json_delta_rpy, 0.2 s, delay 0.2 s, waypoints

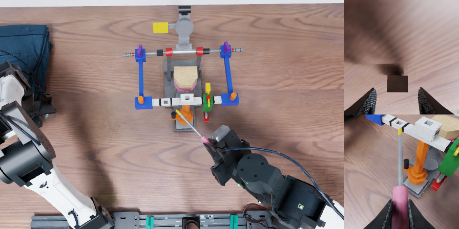R 189 -36 197, 66 57 -49, 65 -76 1, 13. L 272 510 37, -31 35 -88, -74 -67 -1, 39. Camera 22 55 891, 33 0 -94, -1 -100 0

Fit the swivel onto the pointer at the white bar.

{"right": {"position": {"x": 0.0, "y": 0.0, "z": -0.1}, "rotation": {"roll": -0.3, "pitch": 0.2, "yaw": -0.1}, "grip": 0.00}, "left": {"position": {"x": -10.2, "y": 5.2, "z": -22.8}, "rotation": {"roll": -1.7, "pitch": 2.5, "yaw": -0.1}, "grip": 0.44}}
